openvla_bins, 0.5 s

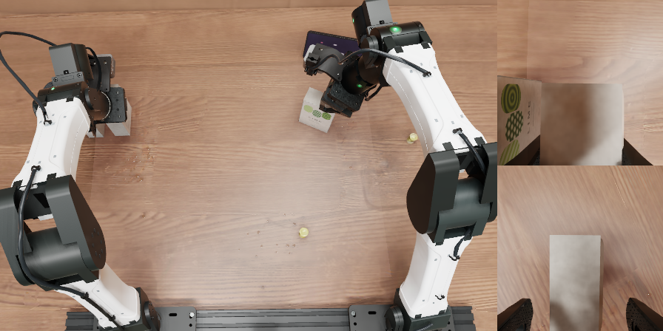R 167 -143 867, -31 17 93, 41 -86 30, 60. L -290 -127 897, 0 -14 99, 100 -4 0, 37. Camera 905, -1 -32 -95

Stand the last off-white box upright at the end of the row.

126 131 145 129 127 127 162 128 129 134 129 128 128 95
